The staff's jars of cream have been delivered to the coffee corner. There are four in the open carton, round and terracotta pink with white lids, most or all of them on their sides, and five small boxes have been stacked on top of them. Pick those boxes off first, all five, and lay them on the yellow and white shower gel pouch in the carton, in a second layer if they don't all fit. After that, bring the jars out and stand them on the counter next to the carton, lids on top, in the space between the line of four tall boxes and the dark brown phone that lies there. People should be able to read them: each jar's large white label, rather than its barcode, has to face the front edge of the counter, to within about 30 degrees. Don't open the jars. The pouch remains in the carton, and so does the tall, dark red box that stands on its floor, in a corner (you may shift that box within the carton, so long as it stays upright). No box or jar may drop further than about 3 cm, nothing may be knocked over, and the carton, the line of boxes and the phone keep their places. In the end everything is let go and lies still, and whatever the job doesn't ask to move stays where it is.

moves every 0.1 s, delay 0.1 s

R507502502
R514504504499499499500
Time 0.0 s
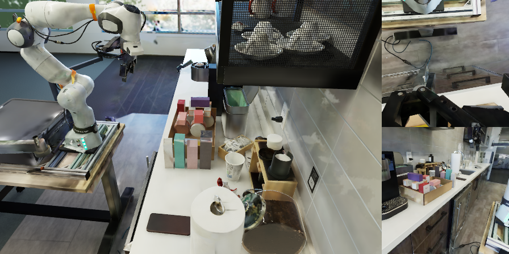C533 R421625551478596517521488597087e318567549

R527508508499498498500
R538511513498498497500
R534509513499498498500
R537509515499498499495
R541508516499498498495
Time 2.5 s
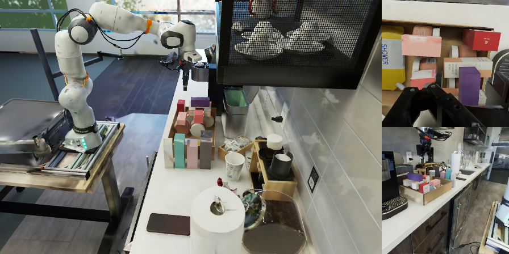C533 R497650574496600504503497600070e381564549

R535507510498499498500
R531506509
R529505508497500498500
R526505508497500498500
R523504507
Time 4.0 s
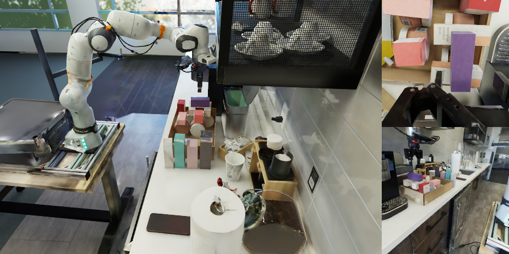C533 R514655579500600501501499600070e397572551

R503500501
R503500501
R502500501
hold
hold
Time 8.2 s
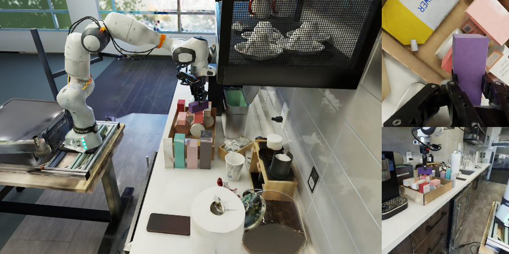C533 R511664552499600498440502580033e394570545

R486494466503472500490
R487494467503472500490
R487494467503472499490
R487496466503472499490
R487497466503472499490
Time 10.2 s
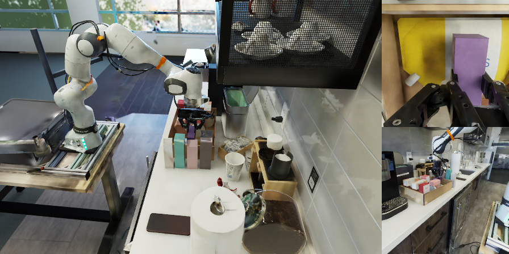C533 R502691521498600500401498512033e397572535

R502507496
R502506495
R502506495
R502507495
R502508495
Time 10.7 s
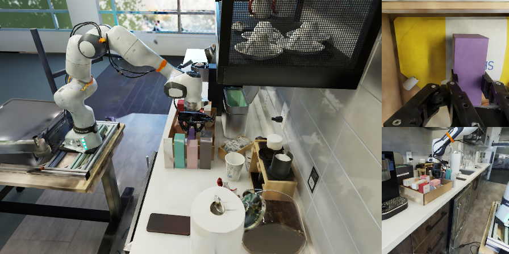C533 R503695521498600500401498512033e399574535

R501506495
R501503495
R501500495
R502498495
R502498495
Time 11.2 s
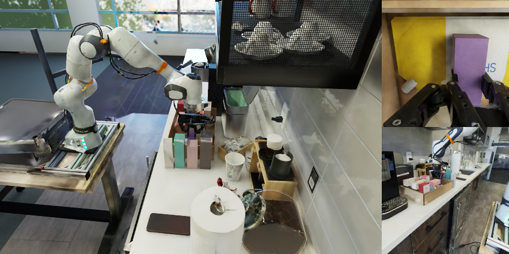C533 R503697521499600500401499512033e400574534

R501498496
R500499497
hold
hold
R499498501
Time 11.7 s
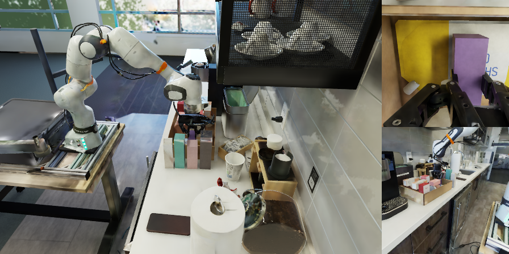C533 R503697520500600500401500510033e399574534

R499498501
R499498501
R499498501
R499498501
R499498501
R499499501
R499499502
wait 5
R500500501500500500514
R500500501500500500511
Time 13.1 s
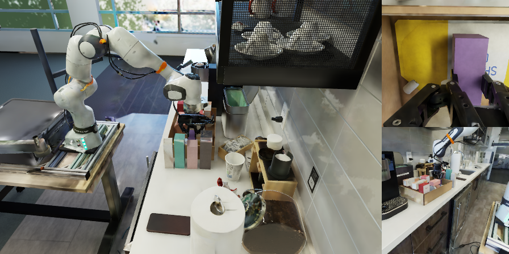C533 R503697520500600500401500510033e399574534

R500500501500500500510
R500500501500500500505
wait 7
R501493500
R501486500
R501470501
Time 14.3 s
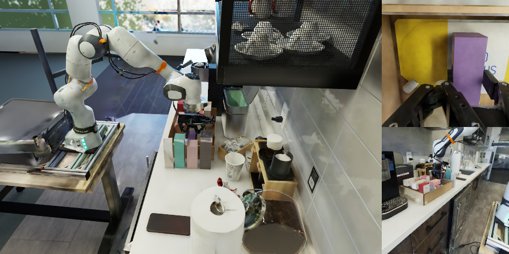C533 R503696520500600500401500510044e398573534

R500456502
R499444511
R499437520
R499448532500498502500
R500461540
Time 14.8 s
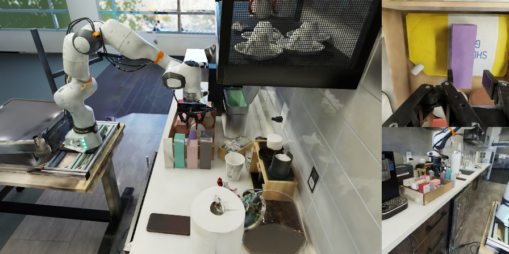C533 R503681524501600500400501509044e393570537

R500475542
R501486544500500502507
R501492544500500502507
R501495544
R501495545499500502500
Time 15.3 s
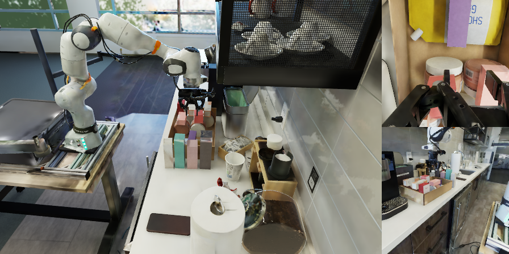C533 R503672541501600501400501506051e389567542

R501494545
R501494544499500501500
R502493543498500501506
R502493543498500501506
R503493540
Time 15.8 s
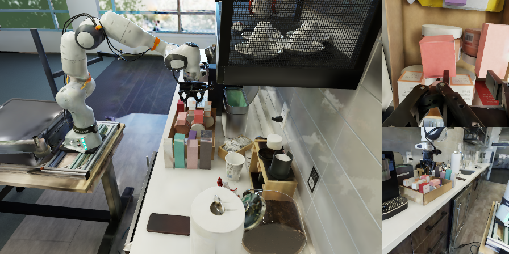C533 R502671560501600502400501504055e389567545

R504494527
R505496522
R506497517497501501500
R507498516497500501500
R507499515497500502500
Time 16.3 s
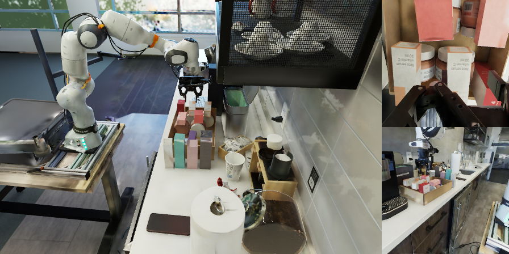C533 R501670573501600503400501503057e389567548

R508499513497501502500
R508500508497501501500
R509500506497501501500
R508501505497501501500
R508500505497501501500
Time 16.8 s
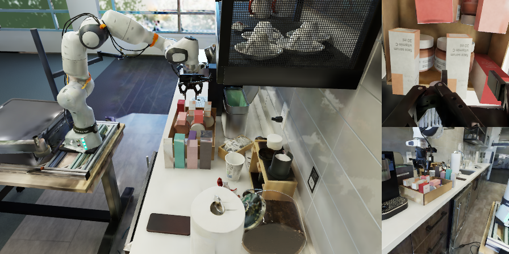C533 R501669578501600502400501501057e389567549

R508500506497501501500
R508500507497501501500
R508500504497501501500
R508501501497501501500
R508501498497501502500
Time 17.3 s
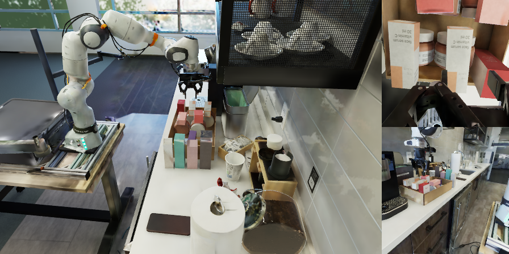C533 R501669581501600502400501501057e390568549

R508501497497502502500
R509501497497502501500
R509501497497502501500
R507501498
R505501500
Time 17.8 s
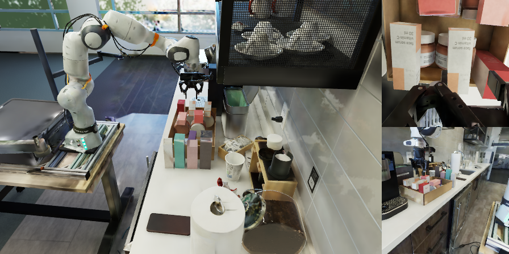C533 R502669581500600501400500502057e391568549

R503500500
hold
hold
hold
R498500499
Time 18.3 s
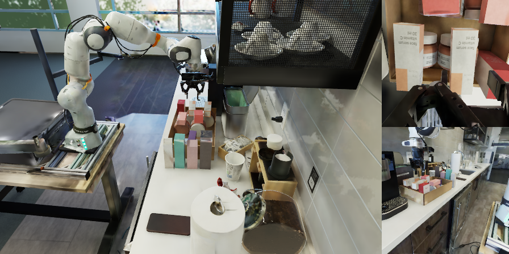C533 R504669581499600500400499503057e393569550

R498500499
R498500499
R498500499
R498500499
R498500499
R498500499
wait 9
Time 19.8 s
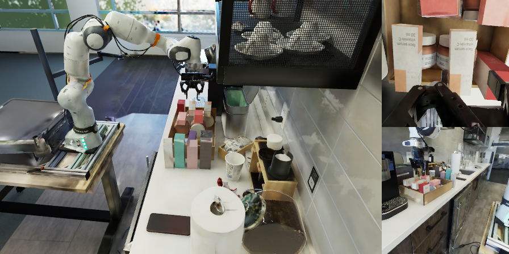C533 R503669581499600499400499503057e392569550

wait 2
R501508501
R501515501
R502528501
R503538501
R504539502
R504537502
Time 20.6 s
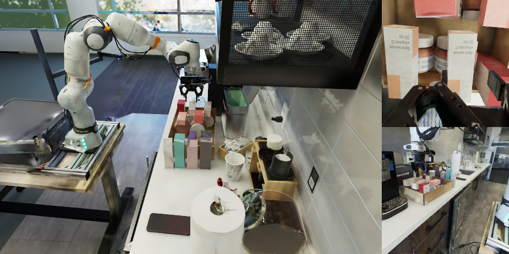C533 R502675580499600500400499503057e393569549

R505526502
R506516502
R506509502500501499460
R506507502500501499460
R506506502500501499460
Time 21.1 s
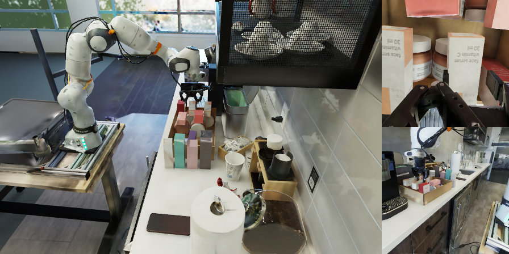C533 R502683580499600500400499502049e396571549

R505506502500501499460
R504507502500501500465
R504507502500501500465
R504498503500501500465
R505490503
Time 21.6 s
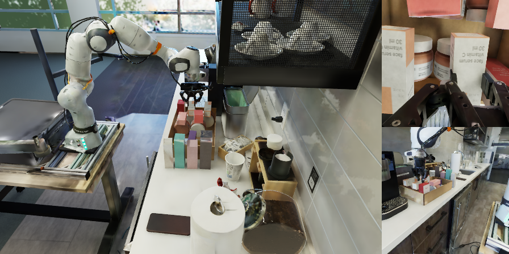C533 R502683580500600500400500502035e396571549

R506471504
R507452505
R505441501
R502437498
R495453485
R489470473501501502490
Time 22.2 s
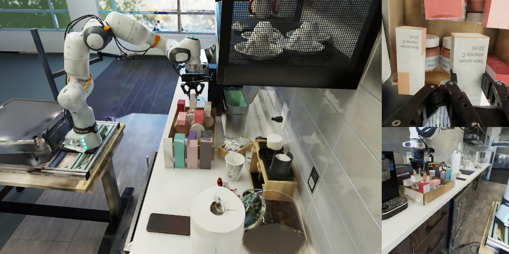C533 R504668580502600499400502503035e392569549

R489485474502501502490
R486496467502501502490
R482501464502500502490
R480502459502500502490
R483500468
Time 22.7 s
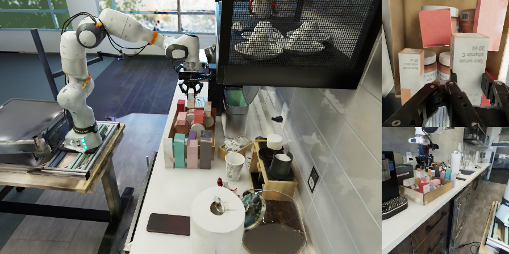C533 R501664568500600498400500506035e387566548

R484499467
R484500466503500499490
R483501462503500499490
R486500468
R486500467
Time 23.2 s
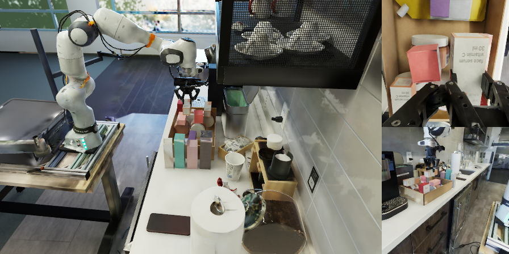C533 R496666553499600498400499507035e382564546

R486500466502500499490
R484501462
R487500470
R487500468503500498490
R487500467503500498490
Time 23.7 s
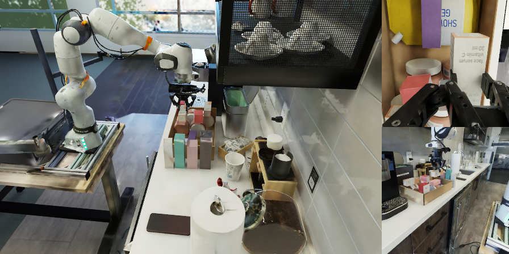C533 R490668538498600498400499509035e378563544

R485501462503500498490
R489500471
R491508474
R493517476502499499490
R495515484
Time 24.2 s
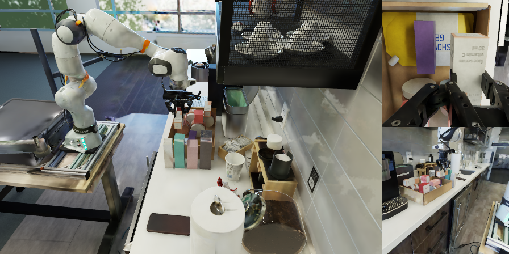C533 R486670525499600498401499511035e376562542

R500524490
R506533496
R509541499
R510544499
R510540499
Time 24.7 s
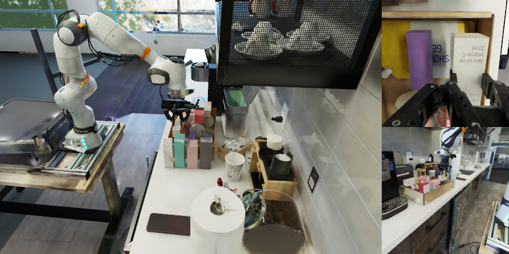C533 R484681522499600499401499511035e379563541

R510532499
R510525498
R509519498
R508512497
R507509497
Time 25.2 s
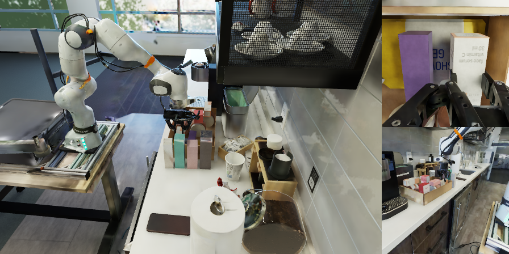C533 R486693522499600500401499511035e386566539

R507508497
R507509497
R507510497
R507511497
R506509497
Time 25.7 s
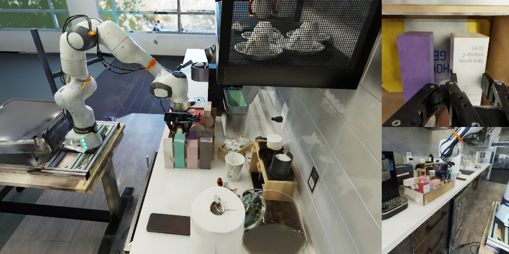C533 R487696522499600500401499511035e388567538

R506506497
R506503497
R506501497
R506501497
R506501497
R505501498
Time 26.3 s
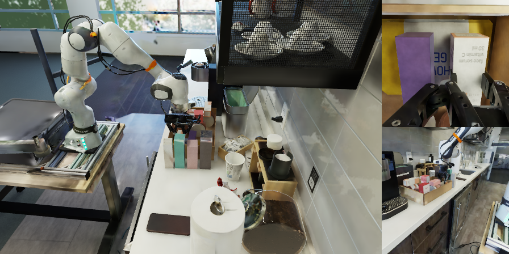C533 R487698522499600500401499510035e389568538

R505501498
R504501498
R503501499
R502501500
R501501501
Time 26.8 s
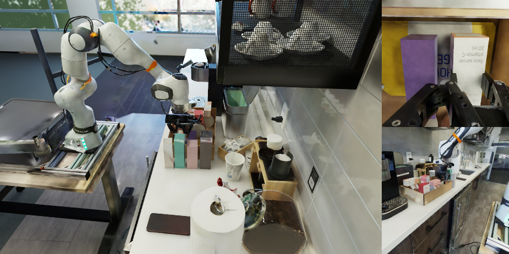C533 R488698521500600500400500510035e389568538

R500501502
R500501502
R499501502
R499501502500501500514
R499501502500501500511
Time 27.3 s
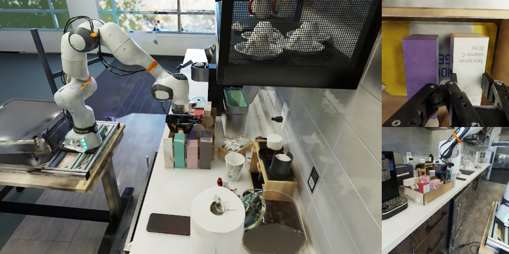C533 R488698521500600500400500509035e390568537

R499501502500501500511
R499501501500501500505
R500498500
R500497500
R500497500
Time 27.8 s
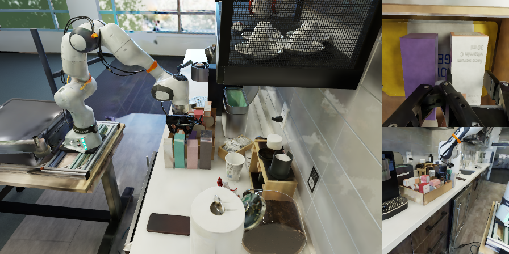C533 R488699521499600500400499509046e390568537

R499497500
R499497500
R499498500
R499498500
R499491500
R499484501
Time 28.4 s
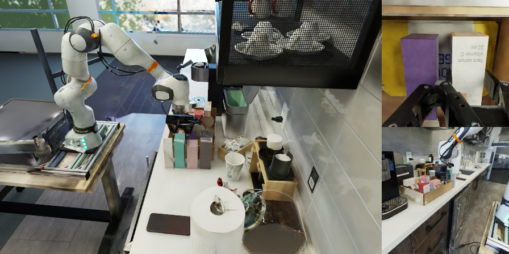C533 R488698521500600500401500510046e390568537

R498471508
R497461515
R496455532501500502511
R495452547501499502511
R495460554501499502517
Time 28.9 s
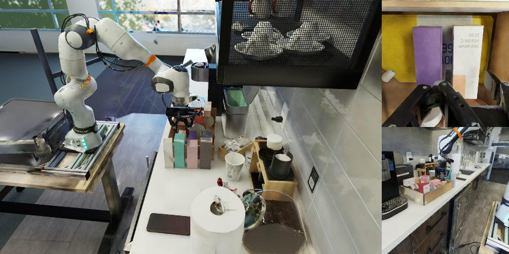C533 R490688525501600499401501510053e385566540

R494468554501500502509
R494476548502500502507
R494486532
R495489526502501502506
R495491523502501502507
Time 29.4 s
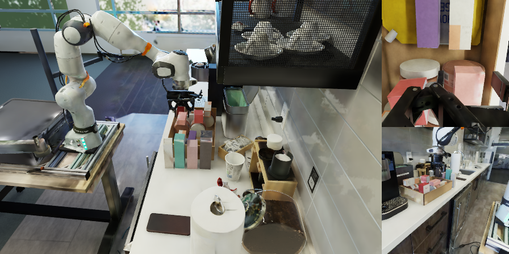C533 R490677542502600498400502509066e379563544

R496491523502501502505
R496491523502500502500
R496491521502500502500
R495493516502500503500
R495494514502501503500
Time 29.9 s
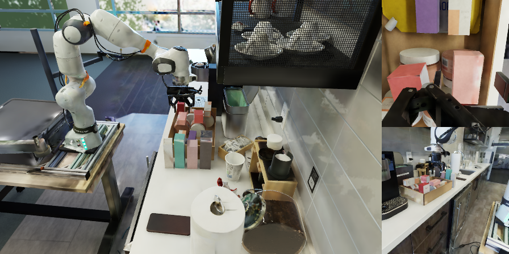C533 R490674548502600498400502509072e377563546

R496495513502501503500
R496495514502500502500
R496494515
R496494514
R495495512502500502500
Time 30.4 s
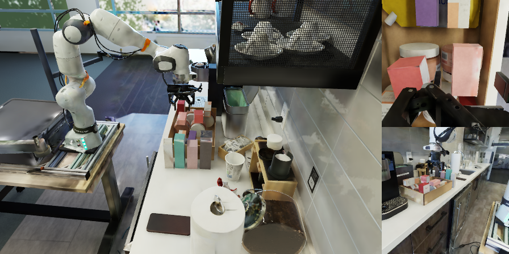C533 R490673551502600498400502509072e377562546

R495497509502501502500
R495498507502501503500
R495498506502500503500
R495498506502500503500
R496498506502500502500
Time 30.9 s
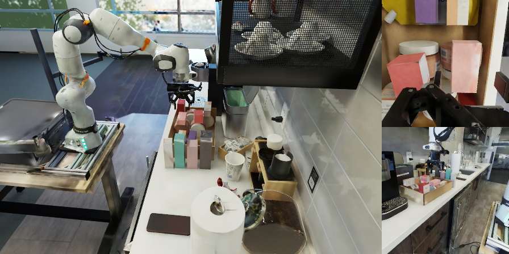C533 R489672552501600498400502510072e377562546

R497499505
R498499503
hold
hold
hold
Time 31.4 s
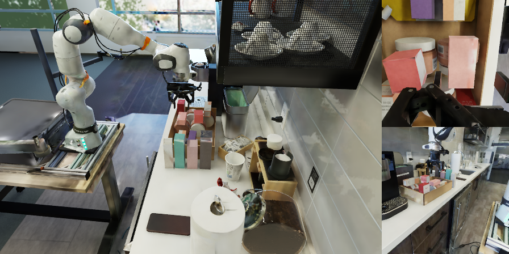C533 R489671554500600500401500510072e377562547

hold
R500508499
R500515499
R500529500
R501541500
R503544500
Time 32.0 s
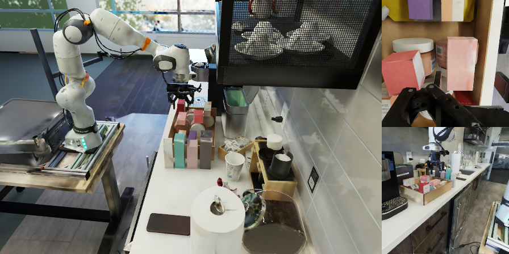C533 R488674554499600500401499510072e378563546

R503542499
R504530499
R504519498
R504512498499499498460
R504510498498499498460
